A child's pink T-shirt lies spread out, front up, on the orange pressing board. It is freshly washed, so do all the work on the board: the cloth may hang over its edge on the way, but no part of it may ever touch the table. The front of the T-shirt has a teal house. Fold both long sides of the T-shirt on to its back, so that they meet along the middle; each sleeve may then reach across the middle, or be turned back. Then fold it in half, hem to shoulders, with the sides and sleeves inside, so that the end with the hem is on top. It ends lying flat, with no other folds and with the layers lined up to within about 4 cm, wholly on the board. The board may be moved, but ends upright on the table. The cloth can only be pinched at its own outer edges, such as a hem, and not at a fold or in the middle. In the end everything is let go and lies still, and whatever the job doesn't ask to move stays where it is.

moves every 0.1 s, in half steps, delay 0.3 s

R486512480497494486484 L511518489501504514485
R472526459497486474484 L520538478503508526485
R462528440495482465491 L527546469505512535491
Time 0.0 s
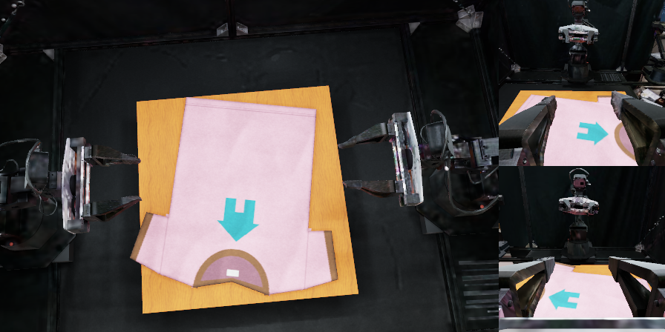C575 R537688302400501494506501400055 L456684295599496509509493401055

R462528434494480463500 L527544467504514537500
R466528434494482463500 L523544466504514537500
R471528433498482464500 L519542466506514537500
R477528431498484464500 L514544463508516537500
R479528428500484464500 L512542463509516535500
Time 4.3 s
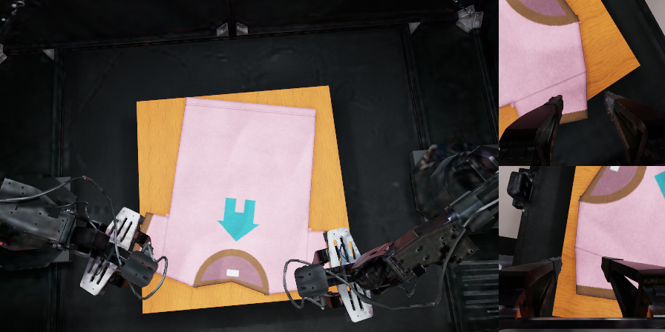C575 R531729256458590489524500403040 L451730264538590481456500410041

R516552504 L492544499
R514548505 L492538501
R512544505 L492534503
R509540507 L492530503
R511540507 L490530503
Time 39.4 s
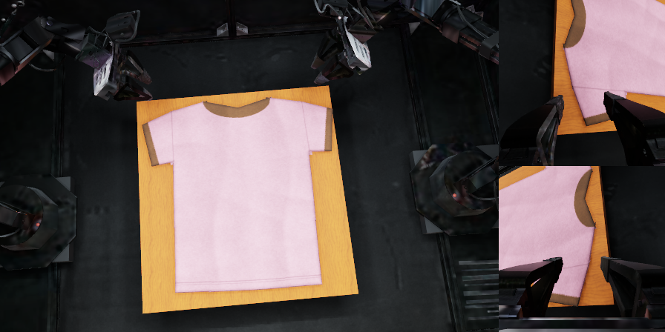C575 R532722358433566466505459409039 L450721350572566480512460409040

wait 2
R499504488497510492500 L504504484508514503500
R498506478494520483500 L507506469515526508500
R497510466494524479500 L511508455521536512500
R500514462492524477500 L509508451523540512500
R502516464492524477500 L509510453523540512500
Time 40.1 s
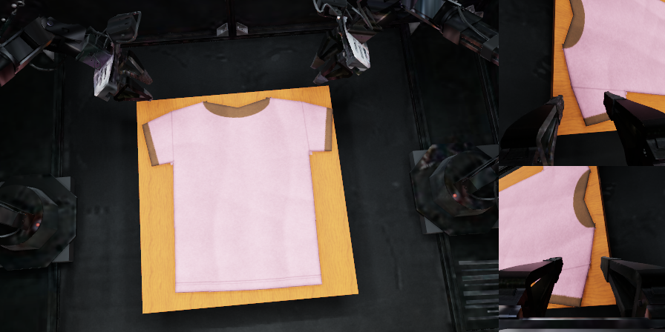C575 R532721357434568469500458409039 L451721349571567480510462408040

R503516466492524477500 L507510454523538512500
R503518466494524477500 L507510454523538512500
R502518464494524477500 L507510454525540513500
R504518464492524475500 L507510454525540515500
R503518466492524475500 L508512457523538514500
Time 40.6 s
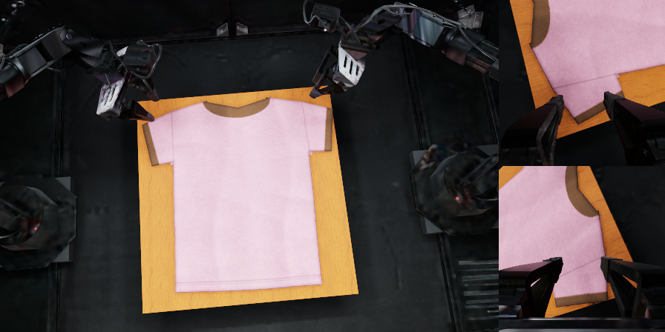C575 R531723350441577477474455415039 L453723339558577473486477404040

R503520466492524475500 L508512457523538512500
R503518466494522475500 L506512456525538513500
R503518466494522475500 L506510458525538513500
R503518468494522475500 L506512458525540515500
R503516470494524477500 L506514458523540514500
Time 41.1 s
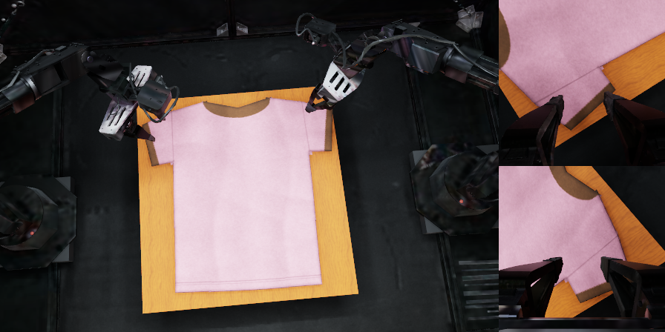C575 R531725343451586483449457426039 L455725329542587473460491409040

R501514472494522477500 L508510459523538512500
R499510474496522478500 L508510459523538512500
R496508476496522478500 L508510461523536512500
R497512474496520478500 L508510463523536512500
R496514476494520477500 L508510463523534512500
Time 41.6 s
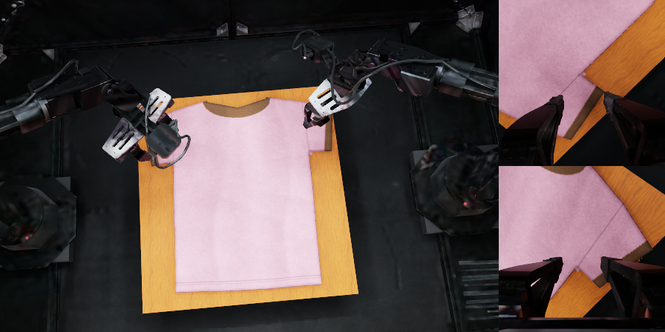C575 R532727335464592487428464441039 L456727319526594479435501424040

R496514476494522477500 L508510463523534512500
R496514478494522477500 L508512463521534514500
R496512476494520477500 L506514464521534514500
R497514474494520477500 L506516464521534514500
R496514476494522477500 L506514462523534514500
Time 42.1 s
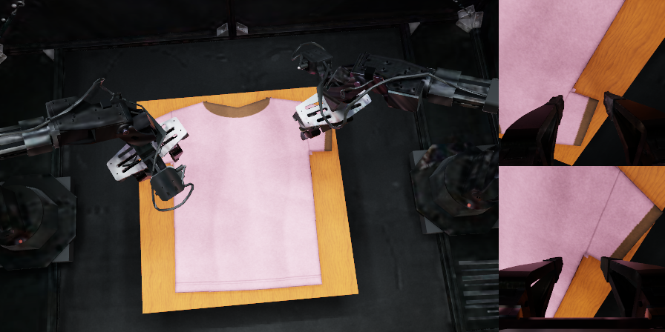C575 R532728328477597487413474458039 L458728310514599490417506445040

R497514474494522477500 L508514463523534514500
R496514476496520480500 L507514467521532514500
R496512480496518481500 L505514472519528514500
R496510483498514484500 L504512478517524512500
R497510494499508488500 L503508488511514507500
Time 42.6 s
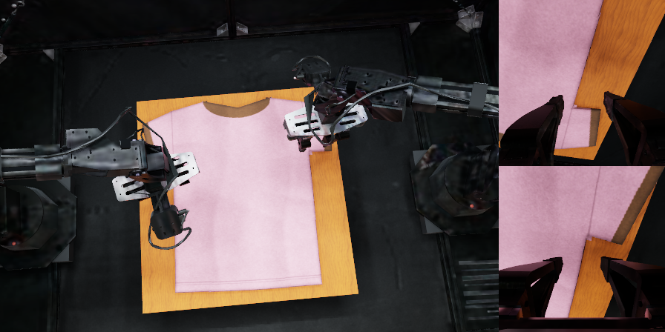C575 R532730321490598485404487476039 L460729301505600503405505469040

R496508496499506492500 L501508490509510507500
R496508496499506492500 L501508494509510507500
R497508494499508490500 L503508490509512507500
R497510490497508490500 L503510486509514507500
R497508490497508490500 L503510488509514507500
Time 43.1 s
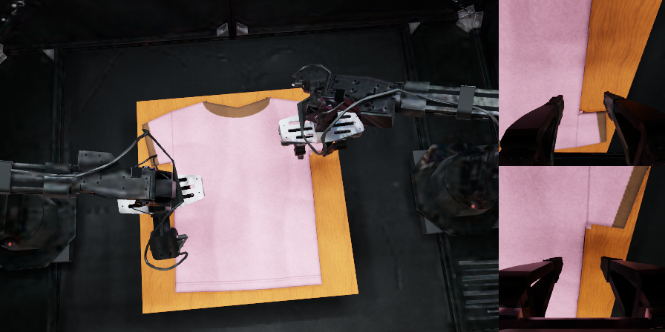C575 R532731318497599483401495486039 L461730297500599512401502483040

R499508494499506492500 L501508490508512505500
R498506500501504494500 L500506498506506505500
R498508502 L500506502
R498506504 L498506504
R496506504 L500506504
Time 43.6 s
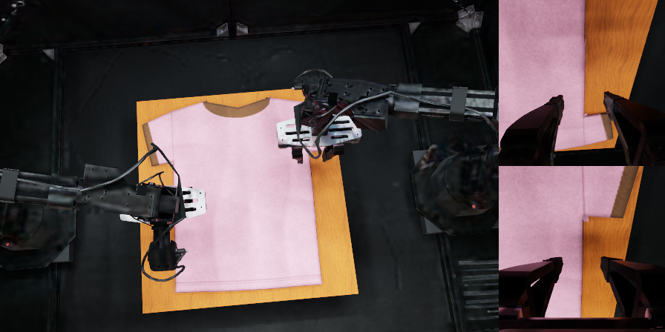C575 R532731315502598481400500492039 L462731294499599517400500492040

R496506504 L498508504
R498506502 L500504502
hold
hold
hold
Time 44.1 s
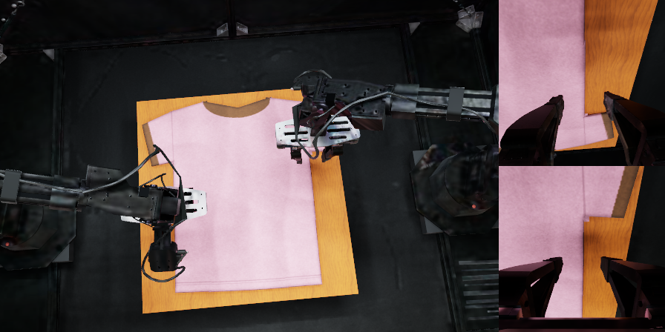C575 R531732315503598481400501493039 L462731294498598518400499493040

hold
R500528500 L500530500
R500556500 L500556500
R504552498 L496552500
R508548499 L492546501
R510548499 L492546501
R510538497498498498461 L492536501500500502460
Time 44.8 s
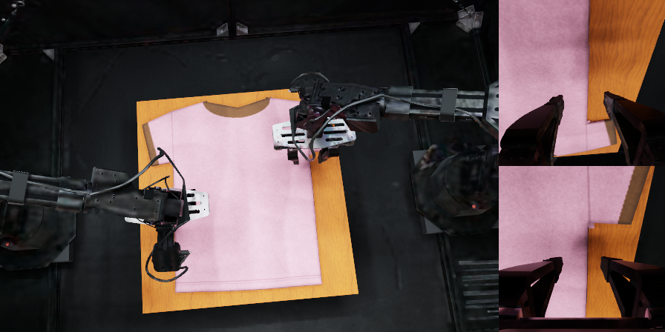C575 R530736316502598482400501493039 L463736294498598518400500493040

R510522497498498498461 L492520499500500502460
R514514497498500496475 L490512499500500502474
R511514495498500498489 L494512499500500500489
R512514497498498496489 L492512499500500502491
R512512497498498496489 L490510499500500502491
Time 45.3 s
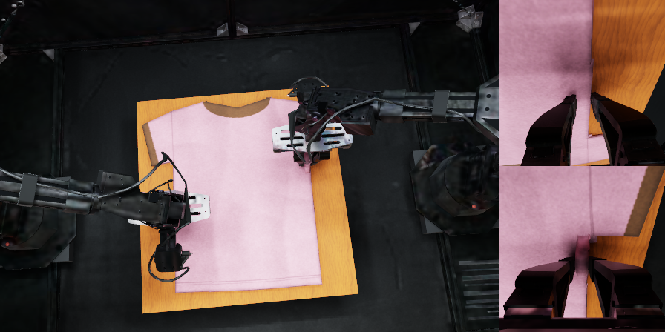C575 R530742316501598482400500493011 L463741294498598519400500493012

R512512497 L490510499500500504491
R508478497 L496474500
R504442496 L500440500
R500446498 L502444500
R496462502 L506464499
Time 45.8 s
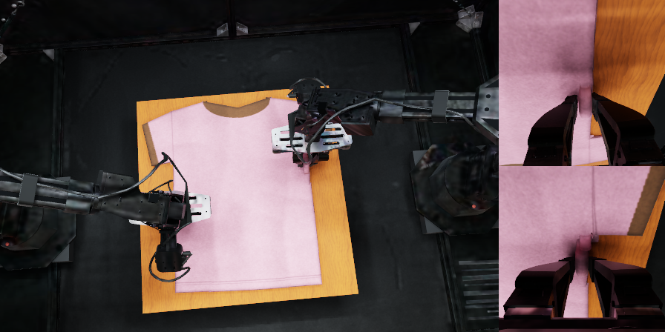C575 R530742316502598481400500493011 L463741294498598519400499493010

R496480502 L504482498
R496484502 L504488498
R494484501 L504488498
R494484501 L504490500
R496488502 L504490500
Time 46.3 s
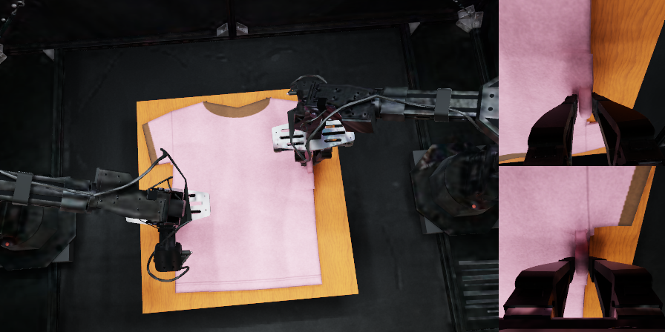C575 R531737315505598480400504492011 L462736294496598519400497492010

R498492502 L502494500
R498496500
hold
hold
R482472498 L518472502
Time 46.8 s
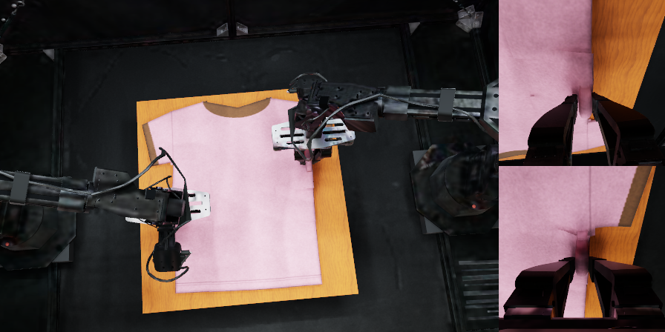C575 R530735315503598481400502492011 L463734294497598519400499493010

R466446497 L536446502
R452440497 L550440505
R444452496 L554450505
R438470496 L561466508
R434480495 L565478509
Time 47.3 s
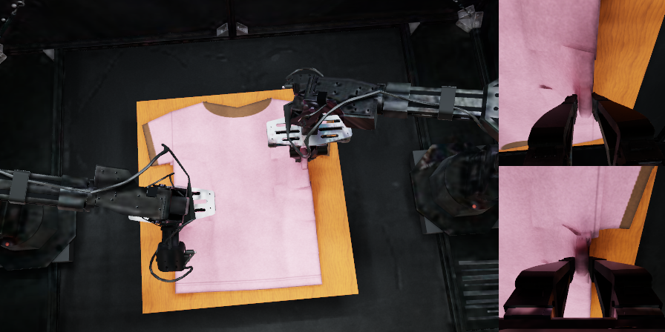C575 R526728315502598481400500492011 L467728294499598519400500494010

R436496496501500494490 L563494510499496506491
R440506496501500490490 L560504508499496508491
R448512497501498486490 L551510509499496512491
R454514497502496484490 L545514509498496516491
R460518498502496482490 L539516510498496518491
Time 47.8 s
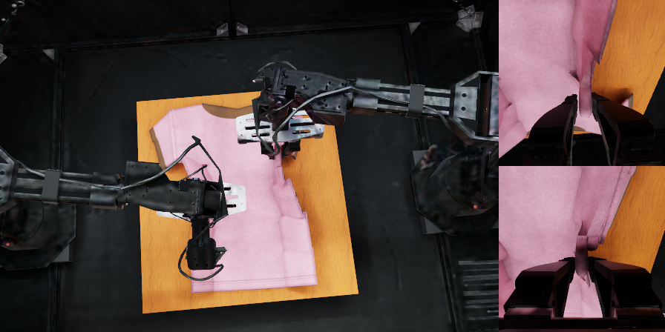C575 R512721314503598482400502492011 L481721294497598519400498494010

R462520498502498482490 L535518510500494518491
R466526499500498482490 L533524509500494518491
R466532499500496482490 L531530507498496518491
R464548498501496486490 L535546508499496514491
R462564498501498488490 L537562510499496512491
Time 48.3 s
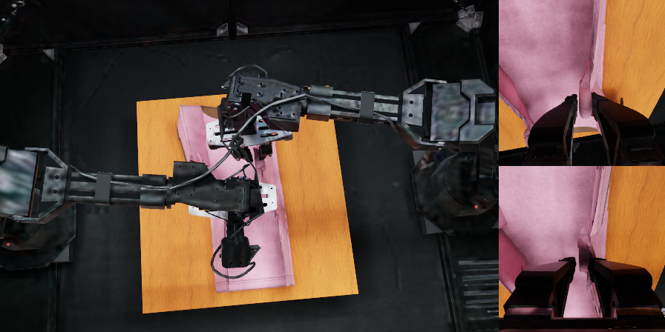C575 R503724314515597483401513490011 L491724295486597518401487492010

R476556498501500492517 L523554508499496508519
R490536499501500494518 L507542507499498506518
R498512504500500498514 L501518506500498502514
R500504502 L499506506
L497504506
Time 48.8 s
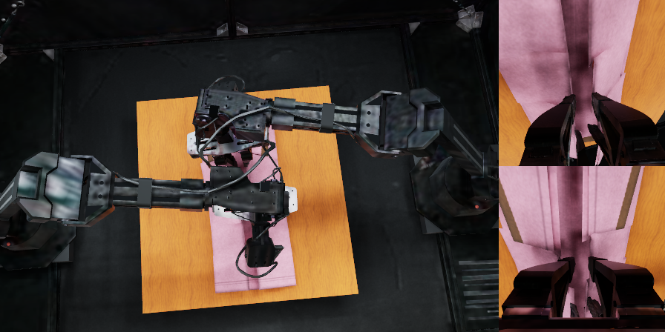C575 R496733313523596483403522489019 L498731295478596517403479491020

L497502506
L498502504
R504474502 L494470501500494498500
R508444503 L490438499498488498500
R520436504 L493436487497476490500
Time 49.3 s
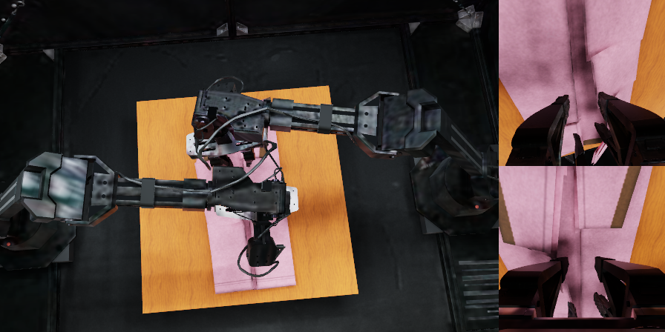C575 R496734313523596484403522489026 L498732296478596517403479490028

R530438505 L500446482496466481500
R540444506500502504528 L503462472494468481512
R550452505500502502528 L501472468494472483512
R552462507500502502516 L502478462495472485508
R551468509 L502482456496472483500
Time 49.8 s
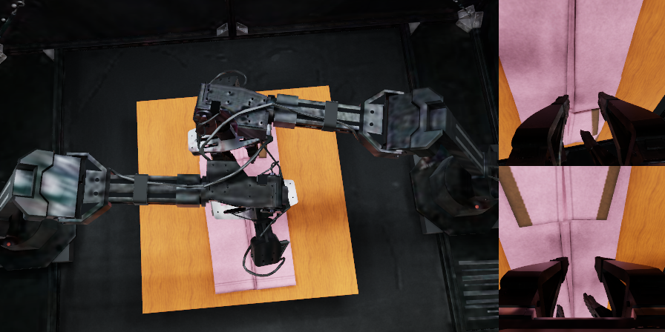C575 R498726313525596484403523488032 L497726294479597512405483476030

R547474511500502504500 L501484452496474483500
R543480508499502506500 L501484452495478485500
R543482508499502508500 L503484454495476485500
R543482508499502510500 L503484454495474485500
R546482507499502512500 L503484454496472483500
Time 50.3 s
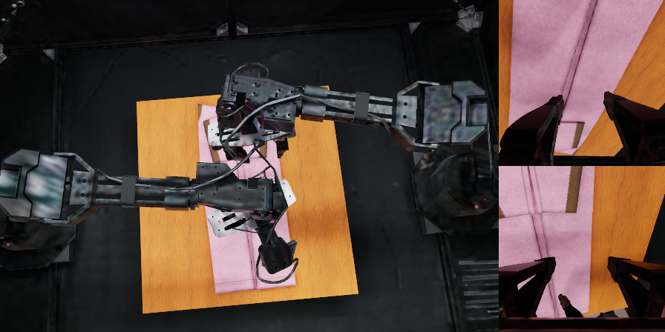C575 R508719313523596483403522489053 L498724287487599505412491454040

R546484507499502512500 L502486458496472483500
R548486507499502510500 L502488458494470481500
R548488507499502510500 L504490458494468481500
R552490507499502512500 L504490458494466479500
R552492505499502512500 L507490454494464479500
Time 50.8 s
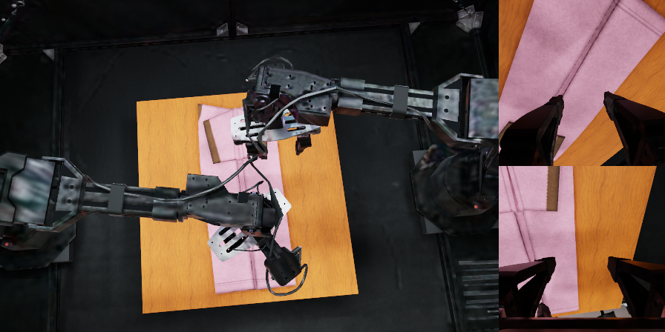C575 R516716314516597483402514490053 L499724279496600501424497436040

R554490507499504512500 L509492455494462479500
R554492507497504510500 L511492455494462479500
R554496507497504510500 L512492457494462479500
R552498505497504512500 L512494457494464479500
R552498505499502512500 L514494459494464477500
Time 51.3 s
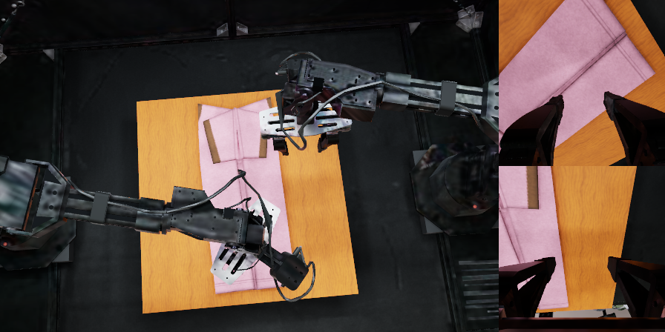C575 R527713315506598482400504492053 L501725270511599497449503414040

R552500505499502512500 L514496461494462477500
R550502505499502510500 L516498461494462477500
R548504505497502510500 L516498463496464480500
R534508503 L511496473497478486500
R530510503498502504500 L510496477499482486500
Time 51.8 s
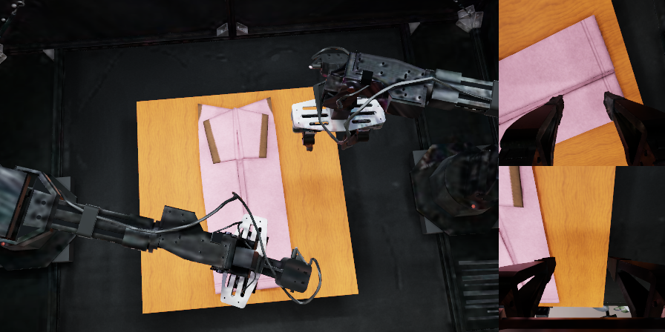C575 R537710316496598482400495493053 L504726263524597498477504403040

R528512503498502504500 L510498477499480486500
R530510503 L512498479497478486500
R520512504498502502500 L506498480499488490500
R518512502 L506502484499490492500
R518512502498502502500 L506504484499488494500
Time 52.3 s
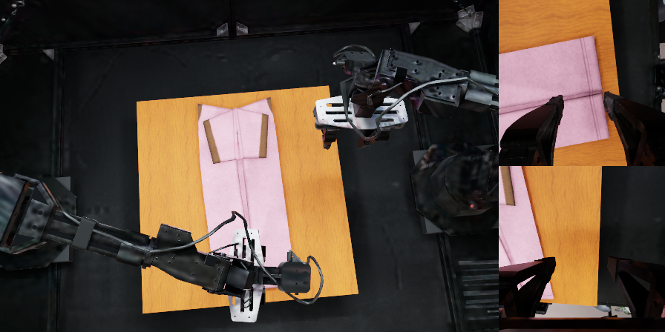C575 R544710316490598482401489494053 L506727258534594502499503400040

R520512502 L508506483499486492500
R520512502498502502500 L506508480501488492500
R520512502 L506508482501488492500
R514514501 L503508486500492496500
R508514503 L503506492
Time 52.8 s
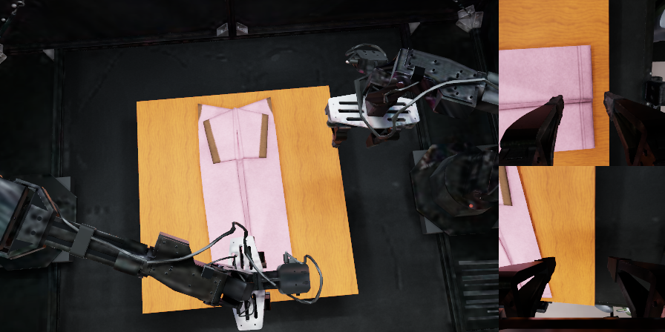C575 R547709317486597482401485496054 L508727256539592505511500401040

R504514502 L501506494
R504514500 L500502496
R502514502 L500500496
R504514500 L500500496
R502510502 L501502494
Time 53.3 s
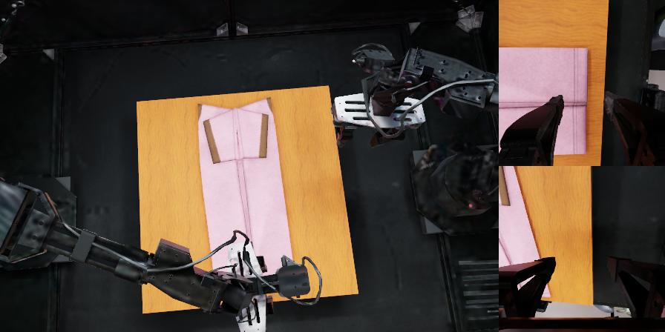C575 R549709317485597482401484496054 L509728254540591506516499401040

R500510500 L500500496
R500506500
hold
hold
hold
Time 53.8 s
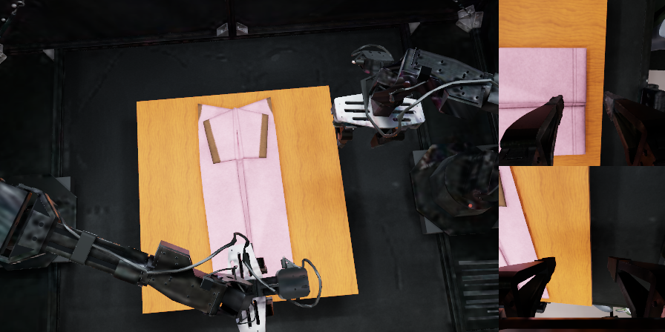C575 R549710317486597481401485496054 L509728254541591507516500401040

L496530502500504500500
L492560501502508500500
L490570503502508500500
L494564503
L496558504
L498538502500502500460
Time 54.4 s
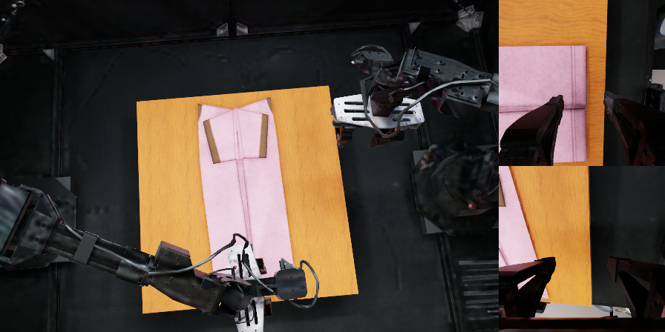C575 R549711317486597481401485496054 L508733254541591506514500401040

L498518502500500500460
L491518505500498504474
L490520503499498506489
L490518503499498506489
L489518505499498506489
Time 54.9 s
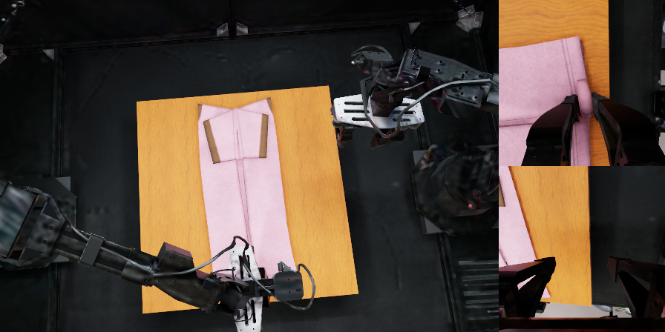C575 R549711317486597481401485496054 L509740254544590505511500401012

L491474507
L491430509
L493436509
L506442505
L512458503499500492490
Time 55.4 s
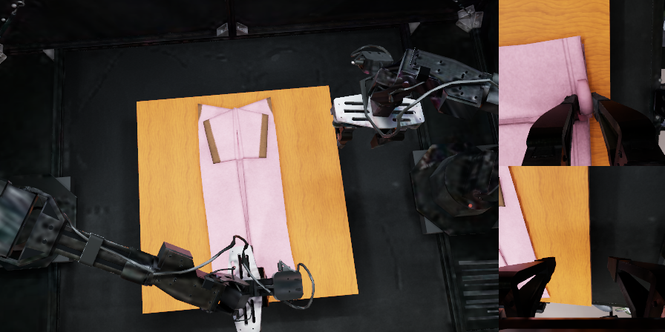C575 R549711317486597481401485496054 L508739254541591505511501401012

L514462503499500492490
L512464503499500492490
L512464503499500492490
L512472503499500494490
L508482503
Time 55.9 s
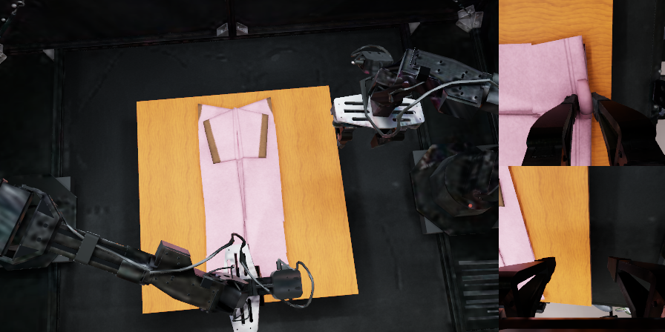C575 R549711317486597481401485496054 L506736254538592506512501401012

L504492500
hold
hold
hold
L499458514
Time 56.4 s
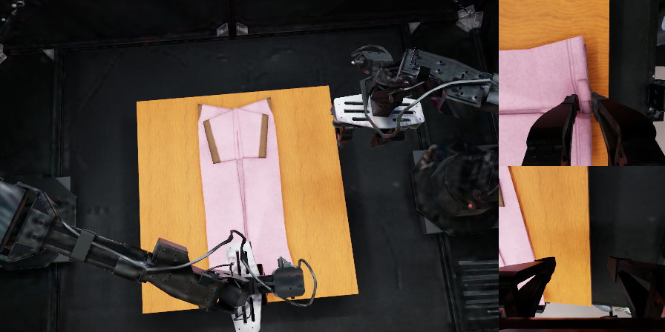C575 R549711317487597481401486496054 L507732255541591505512500401012

L497416530
L495390550
L492388560
L491400573
L490408583
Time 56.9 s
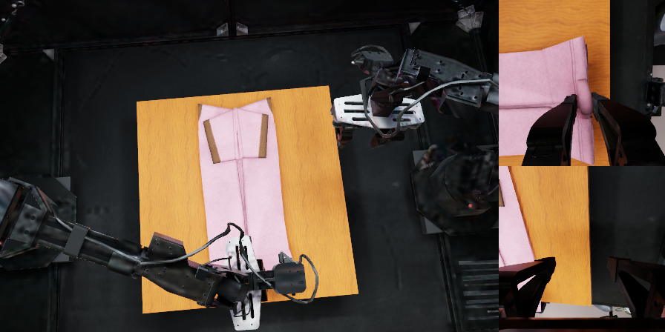C575 R549711317487597481401486496054 L507721259541591505511501401012

L490430583496498500490
L490446577494498499490
L492464560494498499490
L492472558492500499490
L492474561490500501490
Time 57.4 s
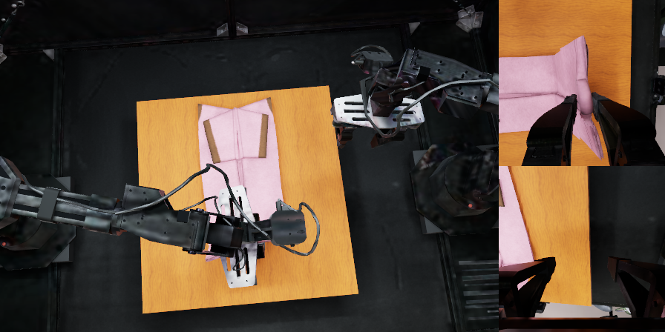C575 R549711317487597481401486496054 L505702277542591505511500401012

L495482550492498501490
L494488556490498499490
L494494560490500499490
L493498574486500499490
L492504578484498500490
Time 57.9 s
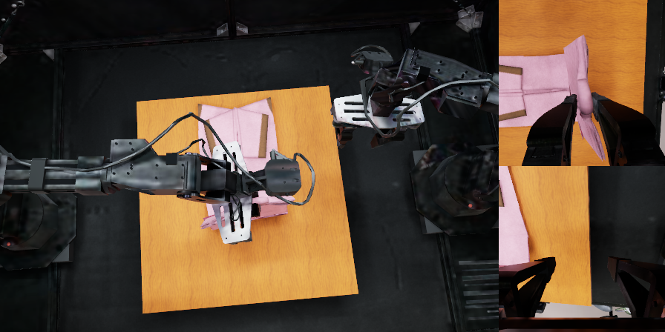C575 R549711317487597481401486496054 L503696289542591500511495401012

L490510575482498500490
L491512569482498500490
L493516572482500500490
L495518572480500500490
L497532570478500502490
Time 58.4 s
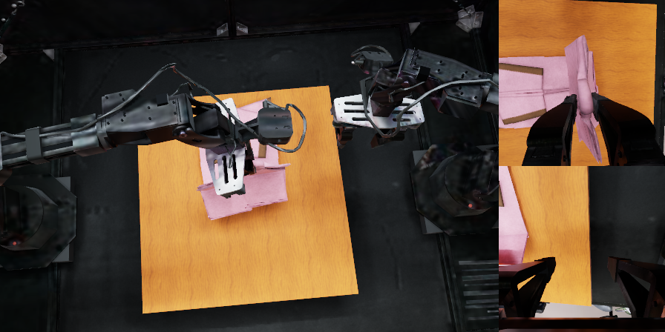C575 R549711317487597481401486496054 L501694306544589492511485402012

L497540570476498502490
L497550570474498501490
L497556566474500499490
L499546548480500500490
L500548544476500500490
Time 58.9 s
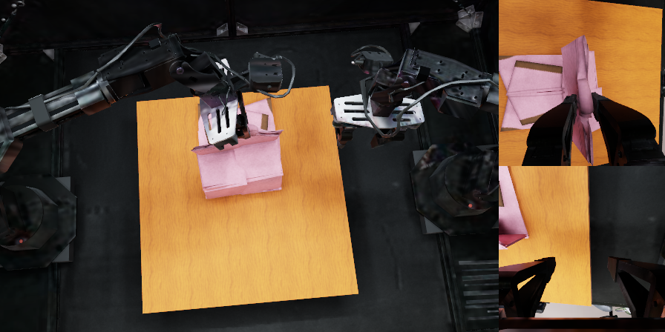C575 R549711317487597481401486496054 L499697321545587481511474404012

L502556544468500499490
L500548536474500499490
L500552542470498499490
L502560538464500496490
L501550526470500499490
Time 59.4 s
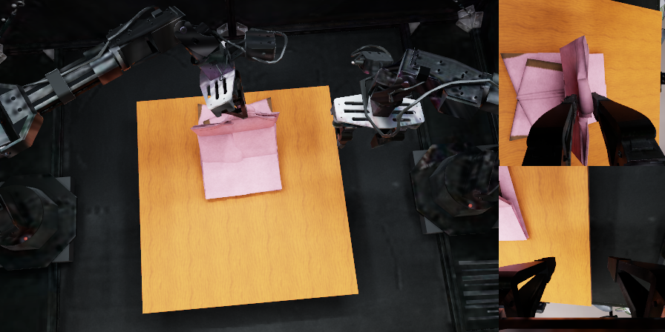C575 R549711317487597481401486496054 L498705333546582467510459409012

L499554532472498497490
L501562530468500497490
L502554520474500497490
L500558524474500497490
L502566520474502495490
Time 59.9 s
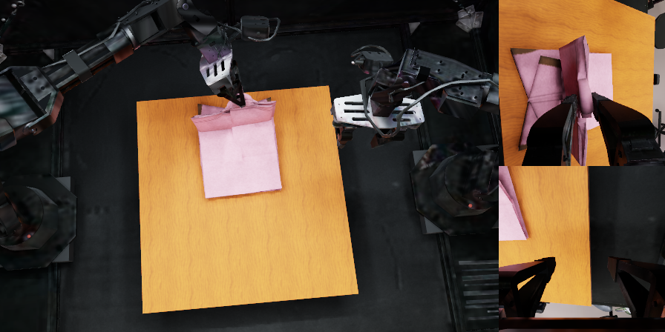C575 R549711317487597481401486496054 L497715341548574453509442419012

L501556512478500498490
L501534506486498501517
L502518498492500501517
L503514494494502501514
L503510494
